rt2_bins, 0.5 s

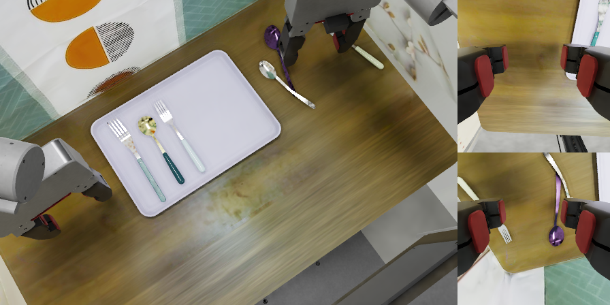R 511 -307 84, 0 0 -100, 33 94 0, 106. L 493 318 108, 0 0 -100, 0 -100 0, 106. Camera 222 128 1032, 20 -14 -97, -56 -83 0

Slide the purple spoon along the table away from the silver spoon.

0 121 128 103 128 128 128 1 128 128 128 128 128 128 0
